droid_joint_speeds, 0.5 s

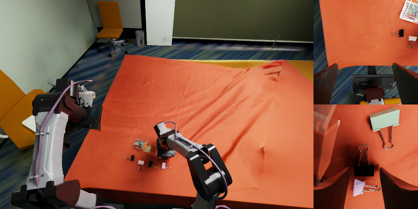R joints 29 100 62 -37 6 24, 286 -74 21, 27 2 -96, 9 -100 0, 47. L joints 12 85 110 -88 6 10, 270 276 299, 46 -1 -89, 0 -100 1, 87. Camera -80 -40 823, 70 4 -72, 6 -100 1

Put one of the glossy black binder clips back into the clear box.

[0.00, 0.01, -0.01, 0.02, 0.00, 0.00, 0.49, 0.00, 0.00, 0.00, 0.00, 0.00, 0.00, 0.00]
